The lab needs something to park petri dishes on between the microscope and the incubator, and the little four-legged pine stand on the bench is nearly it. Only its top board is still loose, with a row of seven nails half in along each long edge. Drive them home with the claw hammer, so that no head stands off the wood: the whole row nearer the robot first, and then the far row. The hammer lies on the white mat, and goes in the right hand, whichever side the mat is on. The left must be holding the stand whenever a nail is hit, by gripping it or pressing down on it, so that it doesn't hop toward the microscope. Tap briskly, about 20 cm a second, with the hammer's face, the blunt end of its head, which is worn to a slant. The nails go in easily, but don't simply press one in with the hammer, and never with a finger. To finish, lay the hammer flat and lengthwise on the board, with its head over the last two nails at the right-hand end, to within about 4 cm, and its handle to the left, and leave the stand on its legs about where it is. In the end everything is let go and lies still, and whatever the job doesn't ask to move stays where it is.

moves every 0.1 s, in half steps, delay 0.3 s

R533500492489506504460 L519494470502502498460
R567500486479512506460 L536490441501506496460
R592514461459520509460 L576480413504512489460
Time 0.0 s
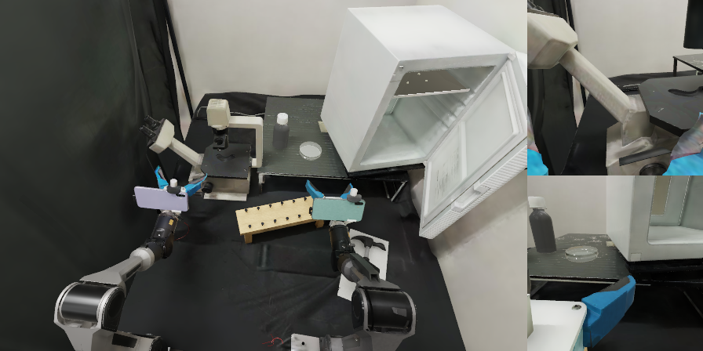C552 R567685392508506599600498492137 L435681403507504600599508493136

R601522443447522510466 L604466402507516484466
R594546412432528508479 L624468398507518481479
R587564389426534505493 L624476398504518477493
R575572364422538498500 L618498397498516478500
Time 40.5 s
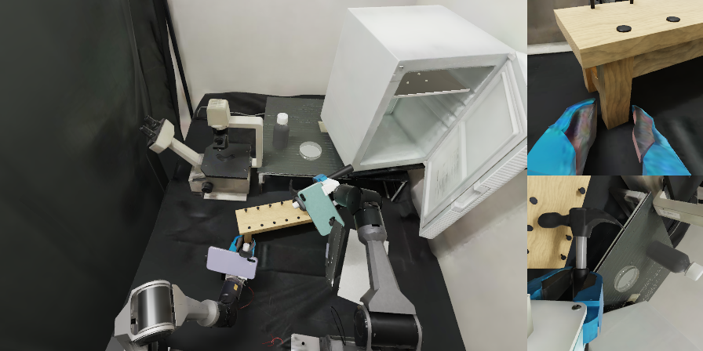C552 R558678384485569570450433555024 L493727355520539590597501477027

R470540479499496506490
R463448531497494505490
R422430530499486504490
R390450508501482504490
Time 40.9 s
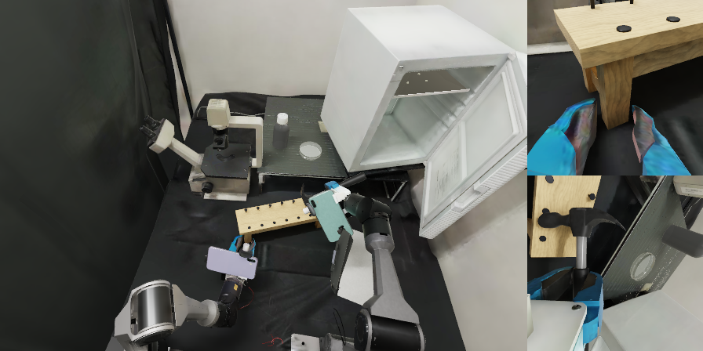C552 R566685381488569572453433557024 L493727355520539590597501477027

R357486483499474504490
R340508470494468503490
R338506469494468503490
R342502468496470503490
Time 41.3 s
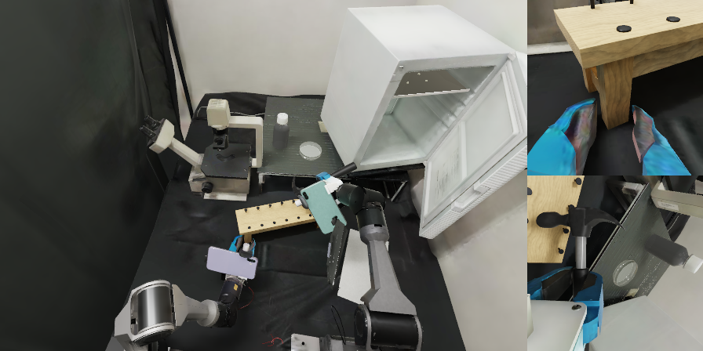C552 R554677385483568571449432552024 L493727355520539590597501477027

R347498475498474502490
R350496482498478502490
R363492527498484502490
R374490566500490502490
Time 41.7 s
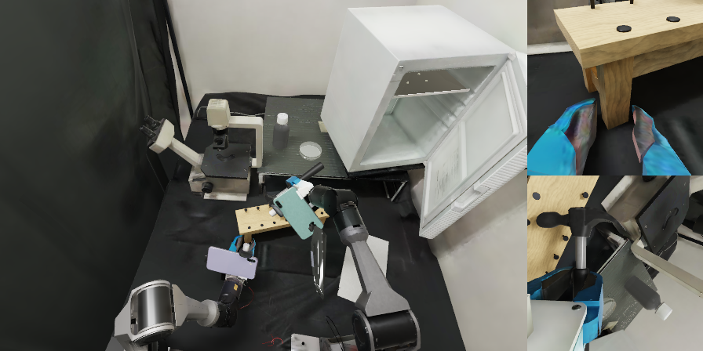C552 R528678380470569565439433543024 L493727355520539590597501477027

R399494573
R424500563500498502490
R457502532
R479500510
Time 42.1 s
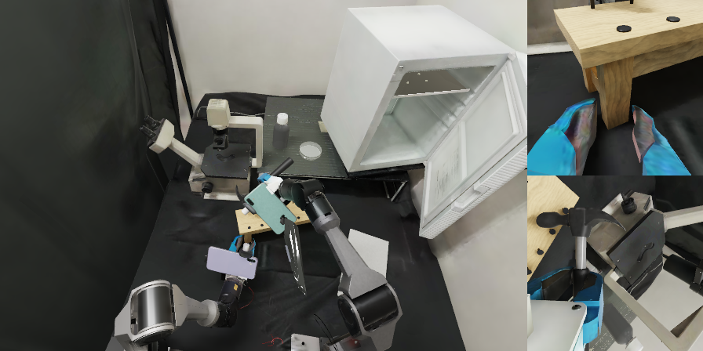C552 R505678385463570561436433537024 L493727355520539590597501477027

R491496497
R495492495
R493490495
R493490497
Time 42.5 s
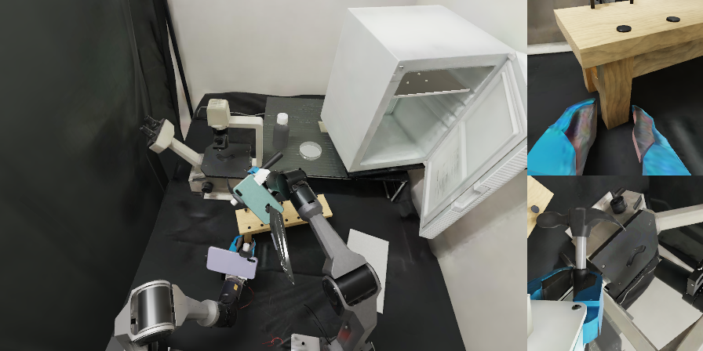C552 R498679392463570561435433537024 L493727355520539590597501477027

R495492497
R497496496
hold
hold
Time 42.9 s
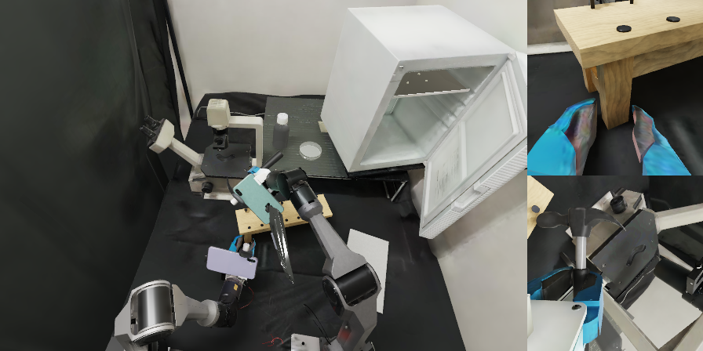C552 R498679392463570561436433537024 L493727355520539590597501477027

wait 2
R505548471
R510598441
R502540479
R494456532
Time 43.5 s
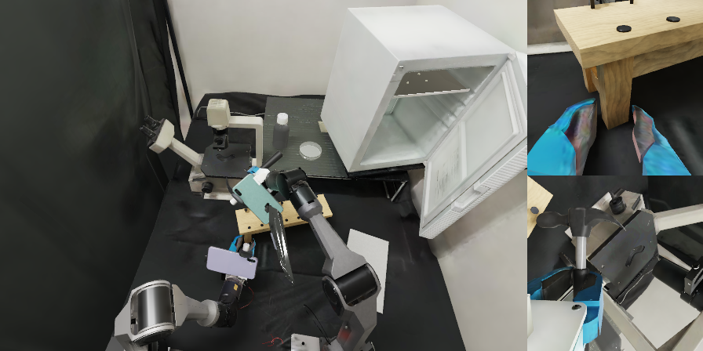C552 R498679391463570561436433537024 L493727355520539590597501477027

R494452534
R498466521
R511540482
R517610448
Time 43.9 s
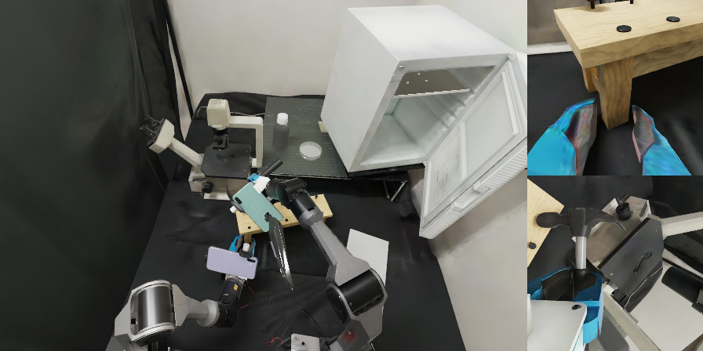C552 R497682389462570561436433538024 L493727355520539590597501477027

R524546487497504496490
R524450542500506498490
R556430553500514498490
R595448544504524499490
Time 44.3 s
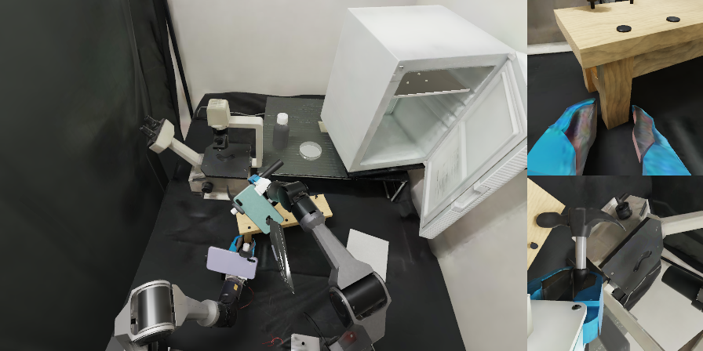C552 R499685386462569562437432538024 L493727355520539590597501477027

R585532497502520498490
R555606453497512496490
R521554480496504499490
R499470527
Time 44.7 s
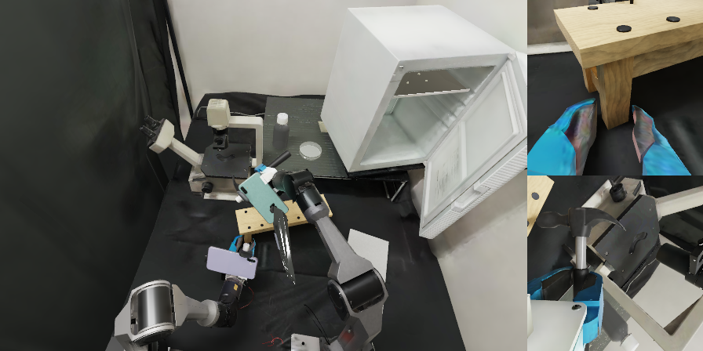C552 R506676392467568566440431541024 L493727355520539590597501477027

R494448534
R496466521
R503540481
R507608448
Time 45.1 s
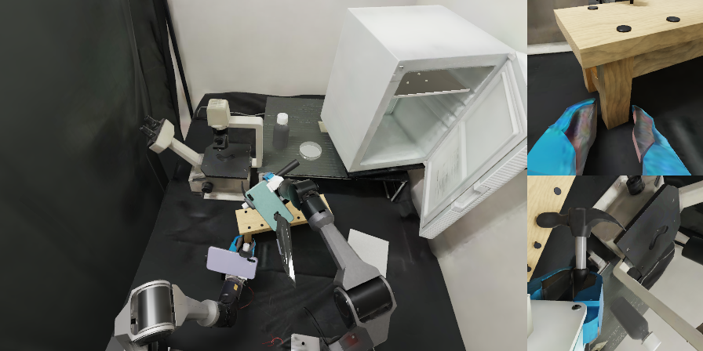C552 R511682390471570565440433545024 L493727355520539590597501477027

R518542487496504499490
R526450540498508498490
R562430550500518498490
R601450541504528499490
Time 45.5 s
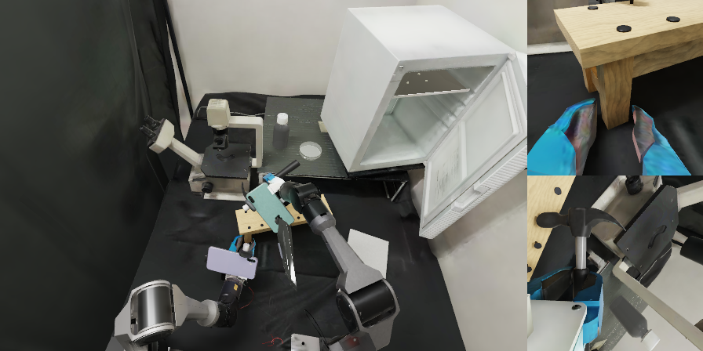C552 R512685388470569566441432544024 L493727355520539590597501477027

R584536493502524500490
R548608451495514497490
R519554480495506497490
R503468526
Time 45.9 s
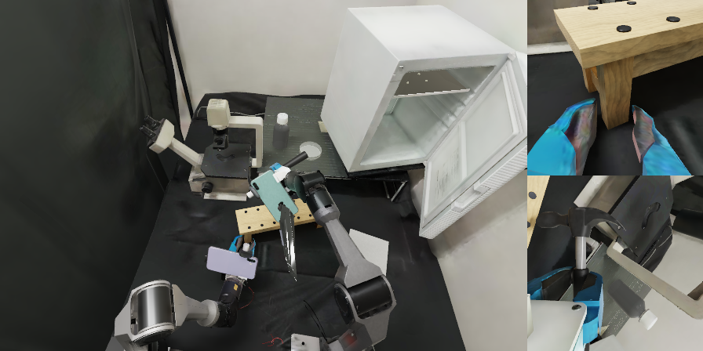C552 R520676394476568569446431548024 L493727355520539590597501477027

R500448535
R500466522
R501542482
R499610447
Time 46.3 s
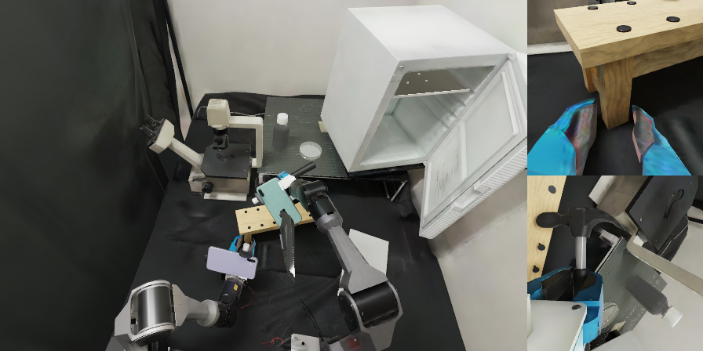C552 R524681392481570569448433553024 L493727355520539590597501477027

R516546485496504499490
R533452537498508498490
R570428548502520498490
R603448538504530499490
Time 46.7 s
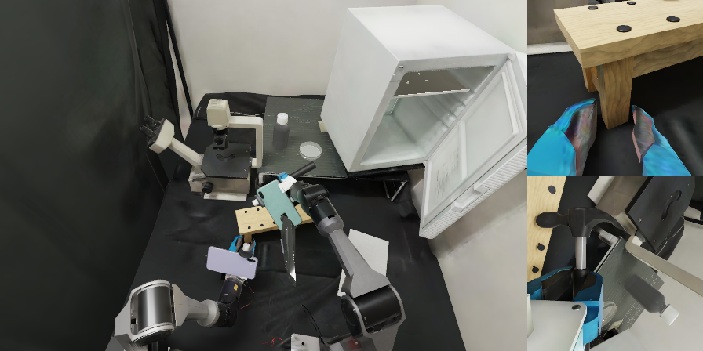C552 R525685389480569569448433553024 L493727355520539590597501477027

R582488516500526500490
R553514502495516497490
R524514498495506497490
R510510500
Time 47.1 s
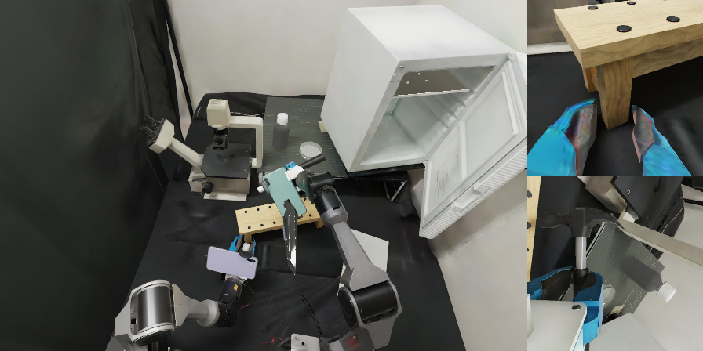C552 R533675395487568572454431556024 L493727355520539590597501477027

R504508501
R504508501
R504508501
R502508502
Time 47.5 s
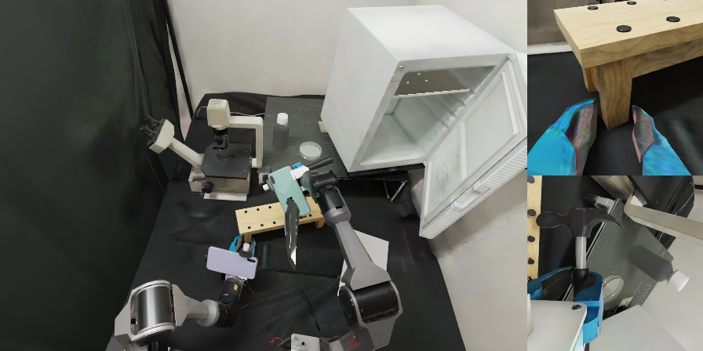C552 R538676395491569572456433559024 L493727355520539590597501477027

R502506502
R502504502
R502504502
hold
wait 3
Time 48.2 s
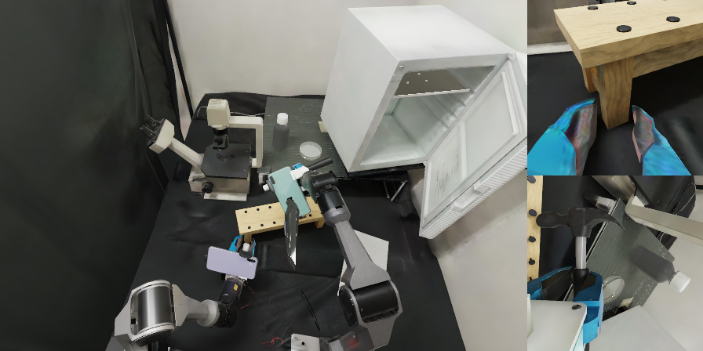C552 R538677395491569571456433560024 L493727355520539590597501477027

hold
R504500499502504502490
R508500499504508501490
R499550470504508501490
R483594440504504501490
R487526476
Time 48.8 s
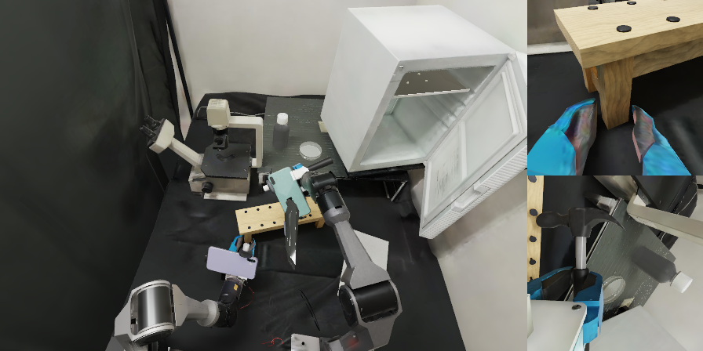C552 R539678395492570571456433560024 L493727355520539590597501477027

R498448525
R502452524495496497490
R501464514
R491532473
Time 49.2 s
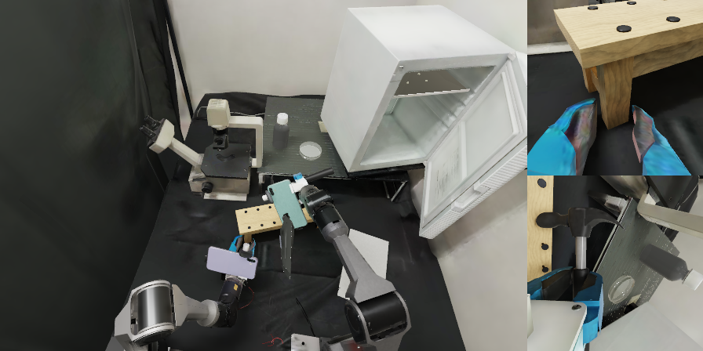C552 R539684391495567574460431560024 L493727355520539590597501477027

R483596442
R509530480498506500490
R532436533498510502490
R569430534496520499490
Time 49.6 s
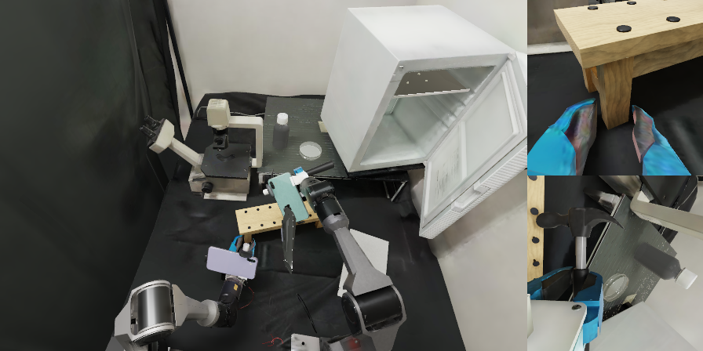C552 R539683392495567574458431559024 L493727355520539590597501477027

R597446521500532500490
R561526477500526500490
R518600444496516499490
R507548472496506499490
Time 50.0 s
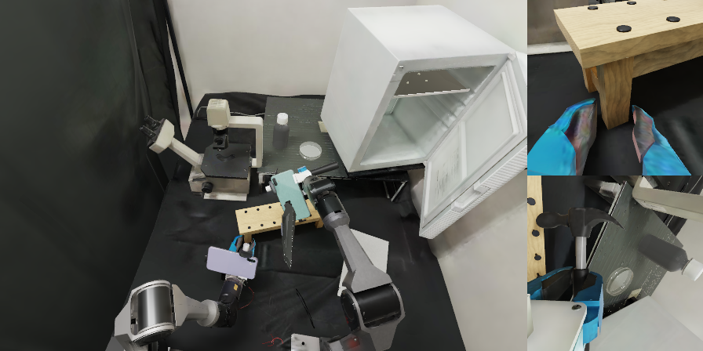C552 R545678395500567574463431562024 L493727355520539590597501477027

R509460519
R509446525
R504462513
R491534475
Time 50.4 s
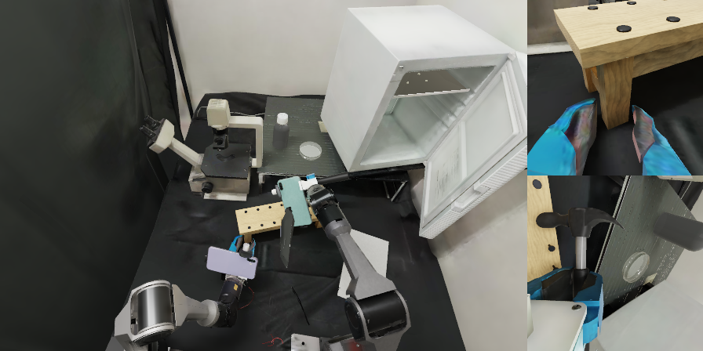C552 R552685391508568573470431566024 L493727355520539590597501477027

R478598445
R508534478496508501490
R542440527498510500490
R575430531495518497490
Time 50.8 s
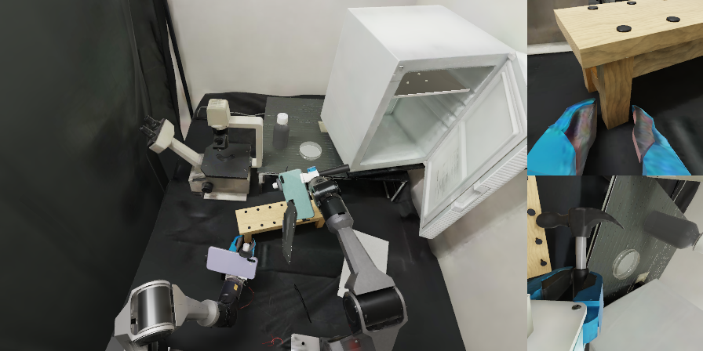C552 R552682392507567574469431565024 L493727355520539590597501477027

R601446518500530498490
R561530477500524498490
R512606445494516499490
R507554472493506497490
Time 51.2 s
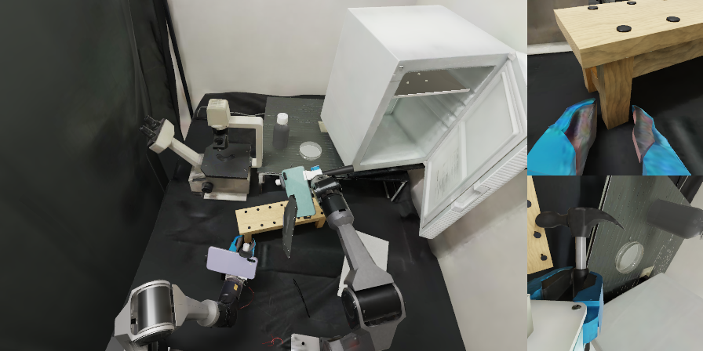C552 R558678395512567574474431567024 L493727355520539590597501477027

R515462514
R516444521
R510462510
R491536473
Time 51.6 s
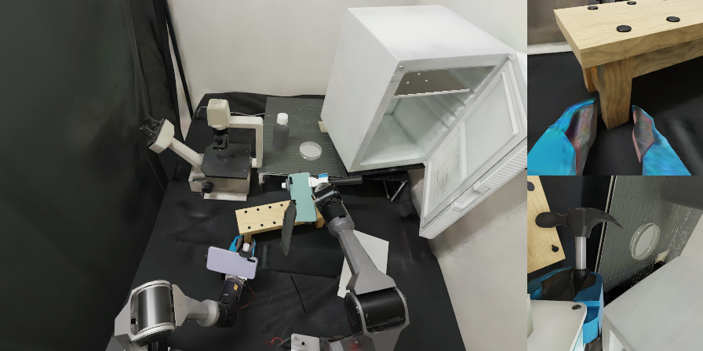C552 R564685391519567572481431570024 L493727355520539590597501477027

R474602446494502499490
R510538478494506501490
R549442524498510500490
R583428530495514497490
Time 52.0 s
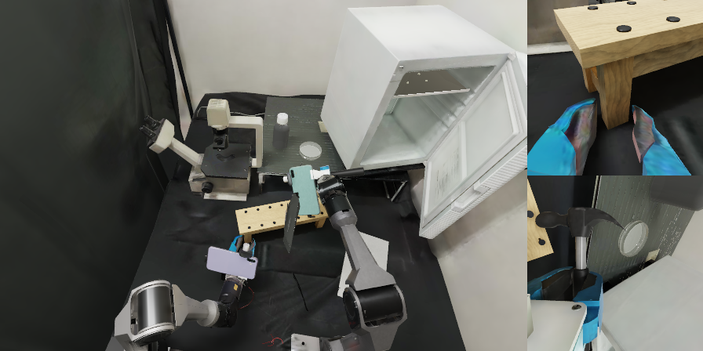C552 R564682393519566573479430569024 L493727355520539590597501477027

R603448516499522496490
R557532477497518496490
R503608449491512497490
R501556473492506499490
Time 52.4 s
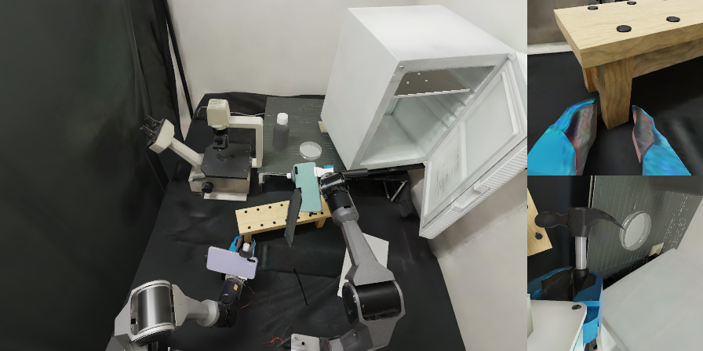C552 R570678396522566572484430570024 L493727355520539590597501477027

R515464514
R517446517
R513462506
R491536473
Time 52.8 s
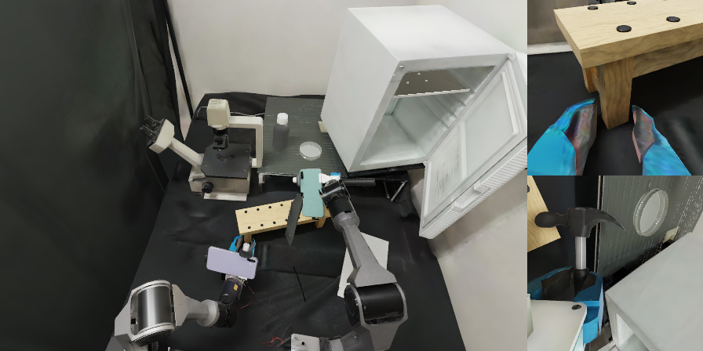C552 R575685392528567569490431572024 L493727355520539590597501477027

R470600448493502497490
R496536476494502499490
R524442520
R529406523
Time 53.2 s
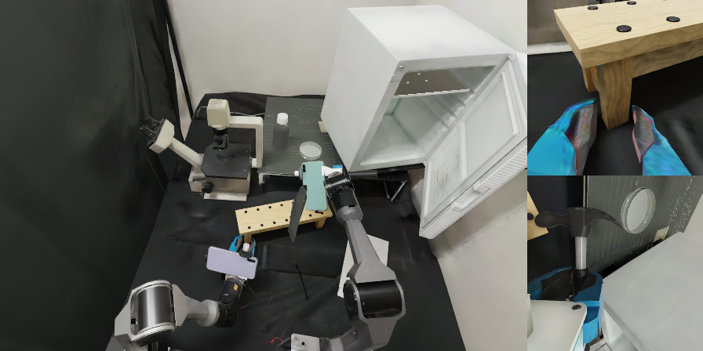C552 R576682394527567570488430571024 L493727355520539590597501477027

R522408510
R511448494
R504490487493500497490
R504512487492500499490
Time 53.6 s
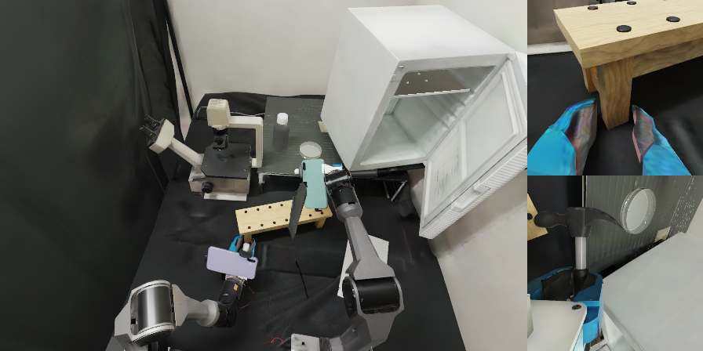C552 R576676396527567570489431571024 L493727355520539590597501477027

R503514491494502499490
R503508493
R503504493
R503502493
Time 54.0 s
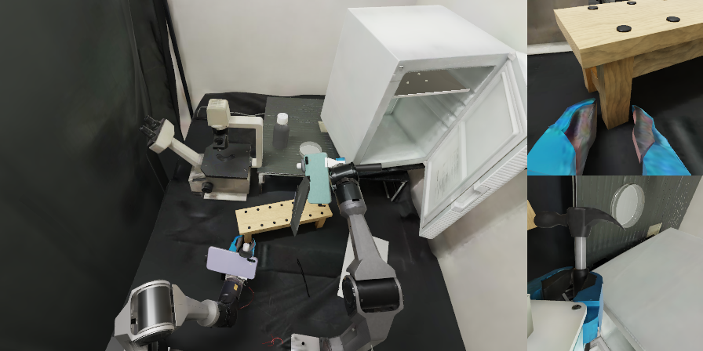C552 R577672396527567570488431571024 L493727355520539590597501477027

R501500496
hold
hold
hold
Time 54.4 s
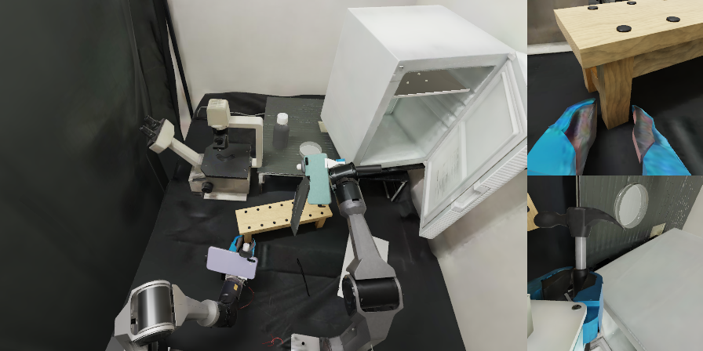C552 R577673395527568568489432572024 L493727355520539590597501477027

hold
hold
hold
R498464488506498499490
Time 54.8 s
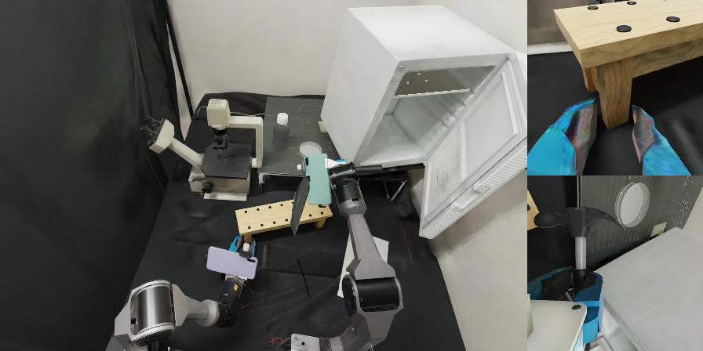C552 R578673395528568568488432572024 L493727355520539590597501477027

R496428476514494497490
R478408457509474480490
R457402443503454463490
R437456446484434444490
R427516458470424434490
R426564471458420428490
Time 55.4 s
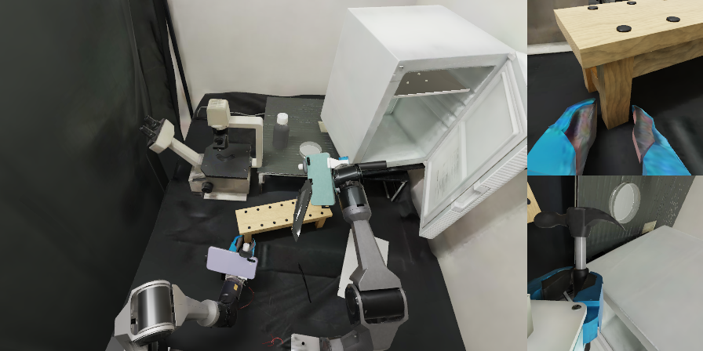C552 R577662391527563573480430568024 L493727355520539590597501477027

R427588477454420427490
R429588480457418429490
R434580484461416430490
R436578485463412431490
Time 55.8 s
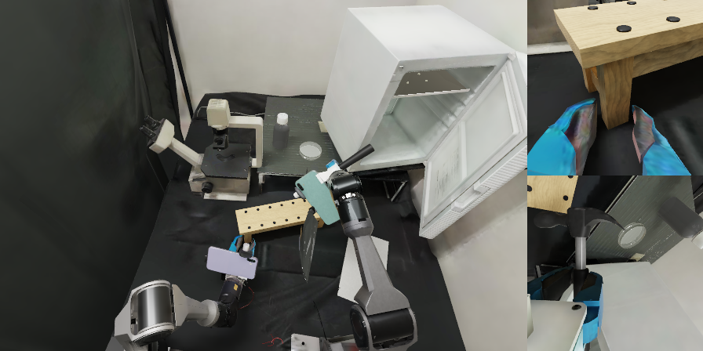C552 R566661385518566573432456558024 L493727355520539590597501477027

R438580483463412433490
R442578480463412433490
R443576478464410435490
R449570477466408437490
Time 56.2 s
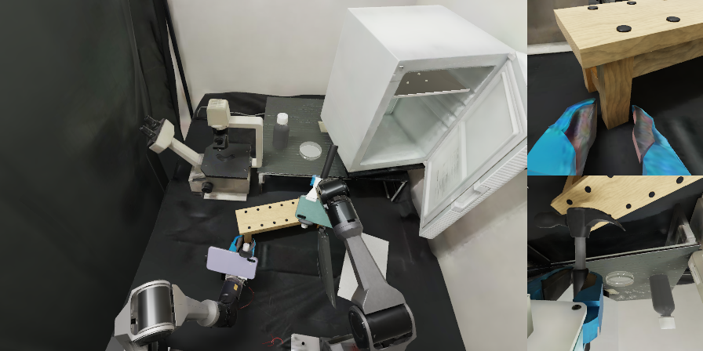C552 R556672382513575565402498521024 L493727355520539590597501477027

R453564476469406439490
R457558475471406440490
R459554475471404442490
R464546478474404444490
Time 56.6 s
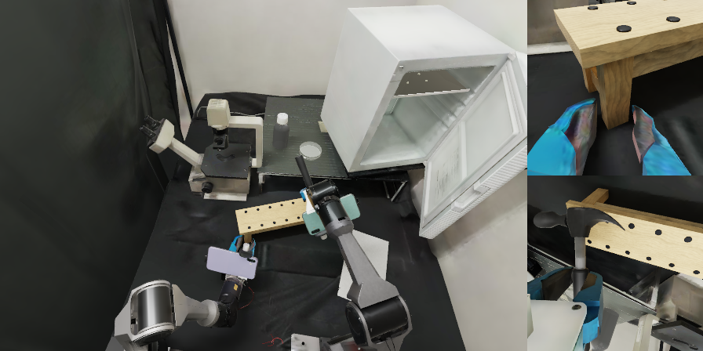C552 R548682379510582556412533467024 L493727355520539590597501477027

R466542480476404445490
R473532487479408451490
R476522492482414455490
R481528497483430464490
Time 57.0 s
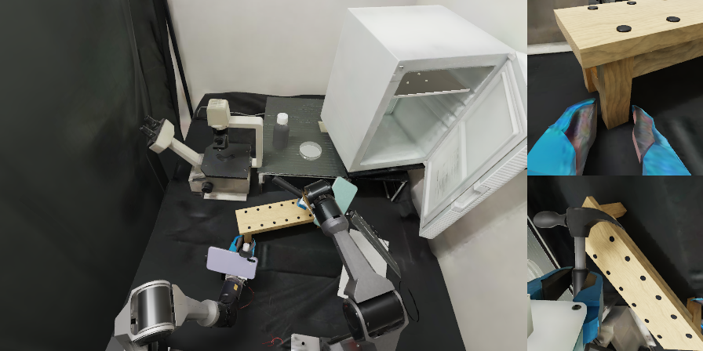C552 R542688376509587549458548423024 L493727355520539590597501477027

R488538500482444471490
R492546499483466483490
R495548497482484493490
R495536493486496501490
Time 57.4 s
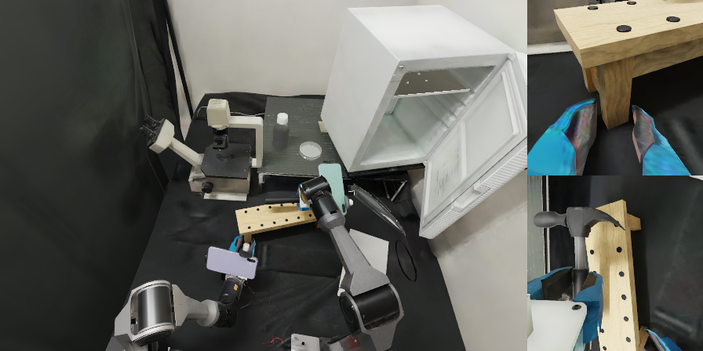C552 R539691375509589546512544411024 L493727355520539590597501477027

R496522491491502504490
R496514491493504505490
R496510491495504505490
R496510491495504505490
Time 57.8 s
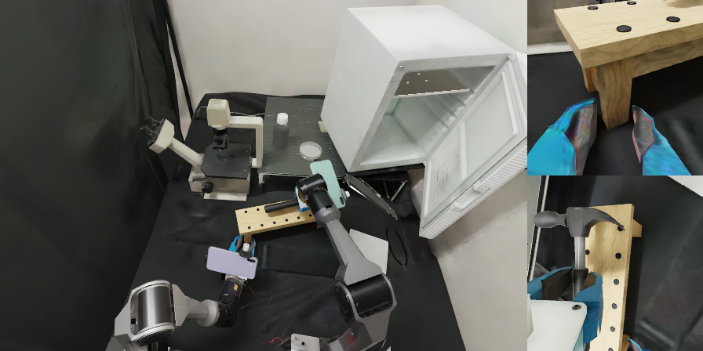C552 R539696376510590541526538411024 L493727355520539590597501477027

R496512491495504505490
R496510491495504505490
R497508492494502503490
R499508494
R500504498
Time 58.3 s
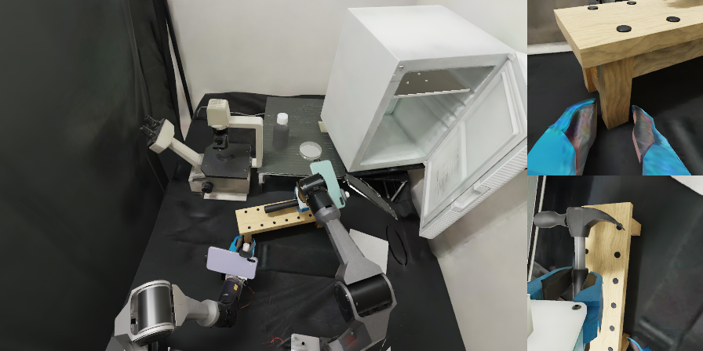C552 R539697376509591541525537411024 L493727355520539590597501477027

hold
hold
hold
R502516498498500498490
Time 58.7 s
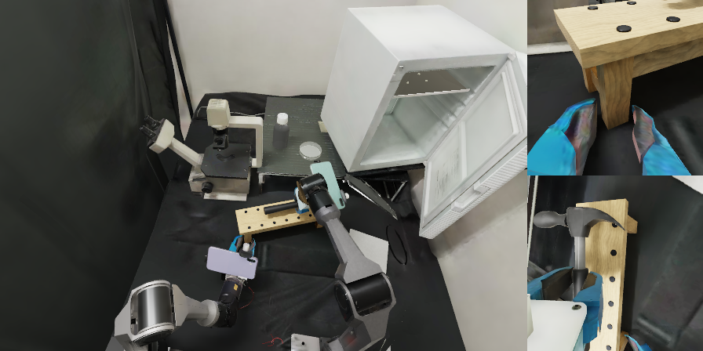C552 R538698375509592539524536410024 L493727355520539590597501477027

R505534493494500499490
R505540493493500497490
R505540495493500497490
R502526498496500499529 L500498500500500500528
R500512502498500500529 L500500500500500500528
R500508502500500500522 L500500500500500500522
R504522489493500497500
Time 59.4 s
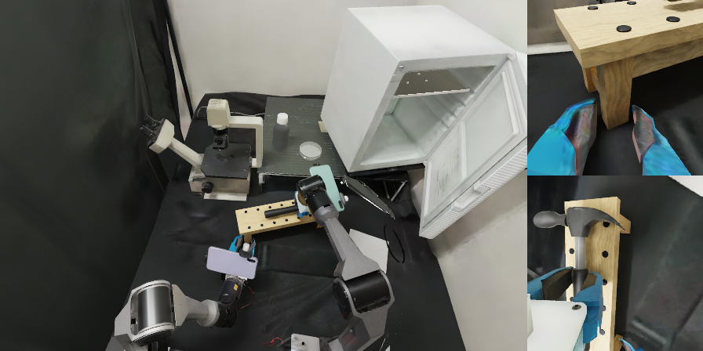C552 R539702373510593535524532408027 L493727355520539590597501478029

R505532481489500496500
R506534479489500496500
R507532481489500496500
R505512481496500499500 L498486478502500500514
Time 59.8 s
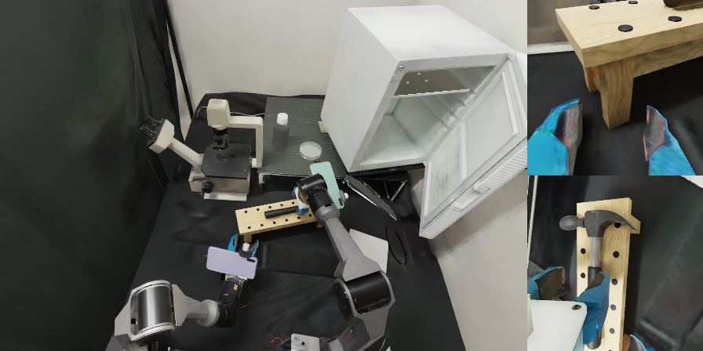C552 R538699377508591540524537410051 L493727355520540590598501478053

R503486485502500500500 L492474457502500500514
R502440487515500503500 L486460435502500500507
R500398488528498507500 L483454428
R499390486534496510500 L482458436
R496396489536494510500 L482466446
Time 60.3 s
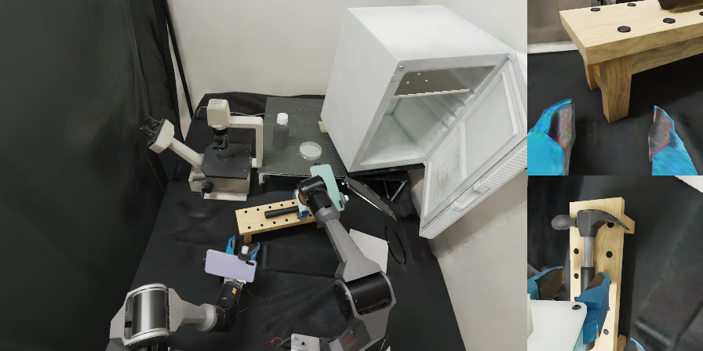C552 R539700375508592539524536410051 L492725351520539590597501478067

R495436495523496506500 L488480468
R496470499513498504500 L493490485
R496492501 L497494494
R496498503 L500496498
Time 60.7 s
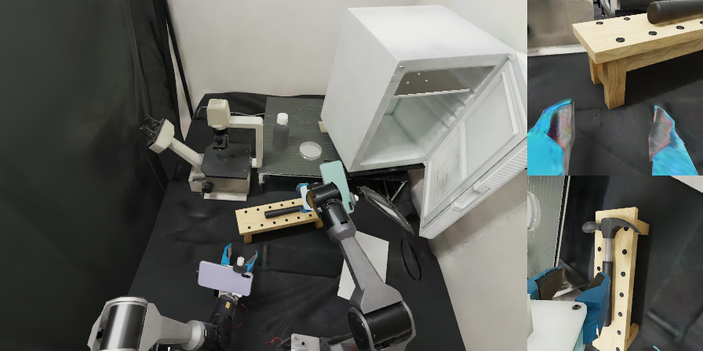C552 R539683372503584554523552417051 L490719341520539590598500478067

R496494503 L502496498
R497492505 L502496498
R496494503 L502496500
R498496502
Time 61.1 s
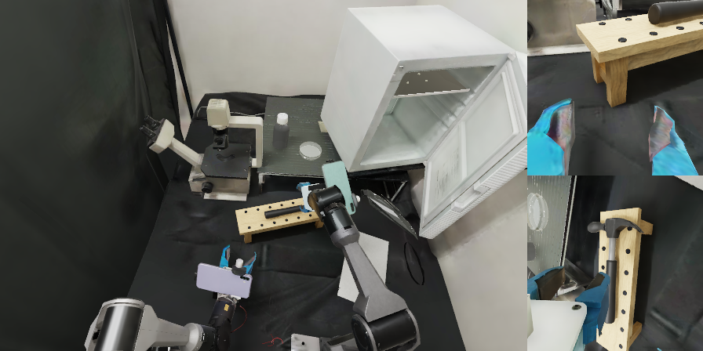C552 R539682372503583556522554419051 L489718340520539590598501478067

R498498500
hold
hold
hold
